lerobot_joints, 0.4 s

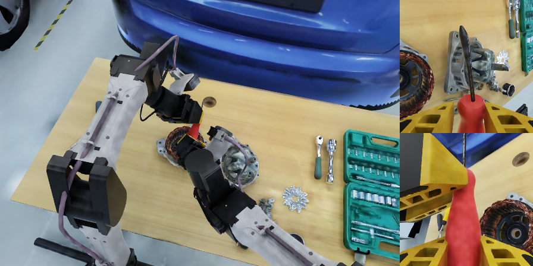R joints 54 98 62 12 21 57, 342 140 207, 79 49 -38, 10 -71 -70, 21. L joints 3 109 105 -76 39 6, 397 147 224, 17 -62 -77, -16 -79 60, 24. Camera 47 37 824, 46 12 -88, 26 -97 0
{"right_j1.pos": 53.7, "right_j2.pos": 97.8, "right_j3.pos": 61.8, "right_j4.pos": 12.4, "right_j5.pos": 20.9, "right_j6.pos": 57.3, "right_grip.pos": 22, "left_j1.pos": 2.9, "left_j2.pos": 109.4, "left_j3.pos": 105.0, "left_j4.pos": -75.7, "left_j5.pos": 39.1, "left_j6.pos": 5.7, "left_grip.pos": 25}

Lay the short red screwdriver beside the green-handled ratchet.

{"right_j1.pos": 53.4, "right_j2.pos": 97.6, "right_j3.pos": 62.9, "right_j4.pos": 11.8, "right_j5.pos": 21.5, "right_j6.pos": 57.5, "right_grip.pos": 0, "left_j1.pos": 2.7, "left_j2.pos": 109.4, "left_j3.pos": 105.0, "left_j4.pos": -75.8, "left_j5.pos": 38.5, "left_j6.pos": 5.5, "left_grip.pos": 58}
